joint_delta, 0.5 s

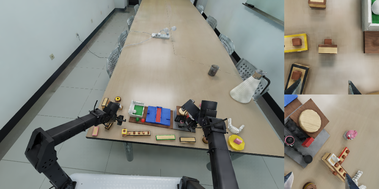R joints -11 68 69 -46 4 -51, 328 -378 230, 66 -19 -72, 41 -72 56, 60. L joints -33 100 73 -34 -11 -18, 373 103 85, 49 -9 -87, -19 -98 0, 54. Camera -64 -69 820, 67 0 -74, 2 -100 2

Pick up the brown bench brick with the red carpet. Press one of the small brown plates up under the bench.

R454735752323516309499 L501534503531491497499
